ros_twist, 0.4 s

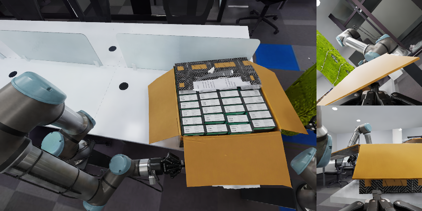R 341 -624 83, -22 98 0, 98 22 0, 0. L 35 -24 162, 24 -97 4, -68 -20 -71, 0. Camera -62 20 879, 46 18 -87, 19 -98 -10

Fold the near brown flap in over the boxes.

right_twist: {linear: {x: 0.000, y: 0.000, z: 0.000}, angular: {x: 0.00, y: 0.00, z: 0.00}}
right_gripper: {position: 0.000}
left_twist: {linear: {x: 0.016, y: 0.004, z: 0.164}, angular: {x: 0.01, y: 0.00, z: 0.09}}
left_gripper: {position: 0.000}
